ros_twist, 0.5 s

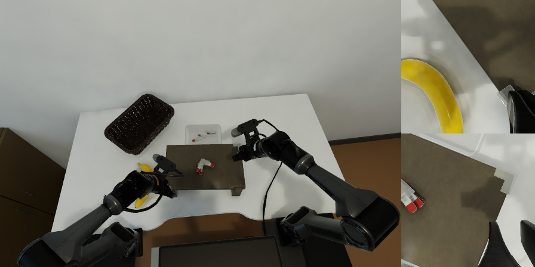R 250 -150 190, 39 16 -91, 37 -93 -1, 25. L 175 153 118, 27 -20 -94, -62 -78 -1, 3. Camera -108 25 924, 52 -2 -85, -7 -100 -2

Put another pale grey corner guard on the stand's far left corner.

right_twist: {linear: {x: 0.000, y: 0.000, z: 0.000}, angular: {x: 0.00, y: 0.00, z: 0.00}}
right_gripper: {position: 0.026}
left_twist: {linear: {x: 0.036, y: -0.069, z: 0.059}, angular: {x: -0.03, y: 0.03, z: 0.05}}
left_gripper: {position: 0.043}
